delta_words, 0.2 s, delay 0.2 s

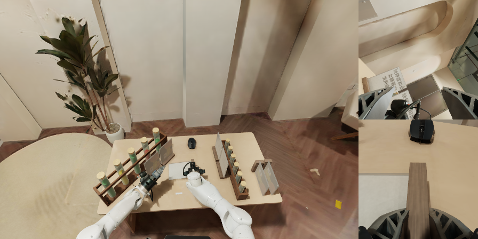R 79 1202 708, 4 65 76, 99 -12 5, 23. L -114 1038 611, 70 -25 67, 6 -91 -41, 53. Camera 1243, -1 71 71, 100 2 0

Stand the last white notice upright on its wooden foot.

R right 15 up 38 near 13 tipaway 0 close 23 L right 0 tipaway 0 close 1
